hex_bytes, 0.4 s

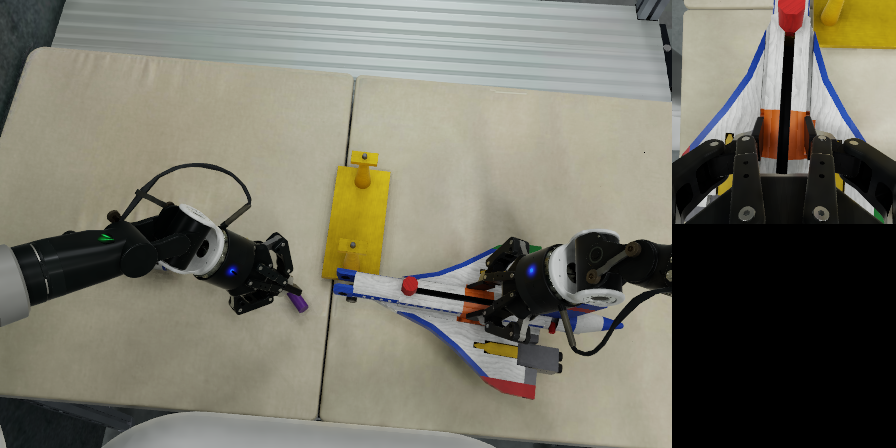R 194 842 246, -46 89 6, 11 -1 99, 38. L -64 899 283, 62 78 -5, -55 39 -74, 0. Camera 962, 0 92 40, 100 0 0

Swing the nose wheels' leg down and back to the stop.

800800800800800800FFF8677AB841A2F8C1539FFF
